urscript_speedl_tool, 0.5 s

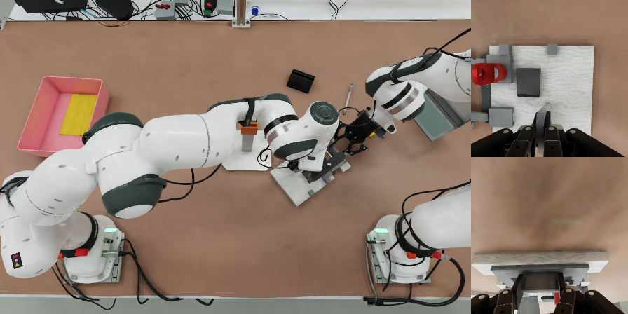R 383 1001 407, -58 69 -42, 58 0 -81, 45. L 229 934 325, 6 100 -3, -81 3 -59, 9. Camera 1036, 0 93 36, 100 0 0

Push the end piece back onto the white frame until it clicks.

speedl(in_tool([-0.016, 0.001, 0.015, -0.01, 0.03, -0.03]), a=5) # right
rq_move(244) # right
speedl(in_tool([0.000, 0.000, 0.000, 0.00, 0.00, 0.00]), a=5) # left
rq_move(255) # left
